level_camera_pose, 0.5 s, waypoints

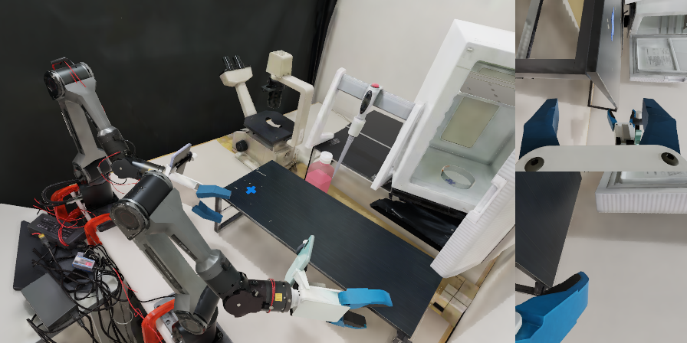R 313 617 357, 99 12 9, 13 -99 -1, 84. L -20 635 651, 97 18 -14, 18 -98 -4, 82. Camera 793, 7 61 79, 99 -12 0
R578654339599512509513401499084 L495659413597518486518402496082

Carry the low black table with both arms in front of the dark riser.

R578657338598517508517401500084 L495659413598517487517402497083
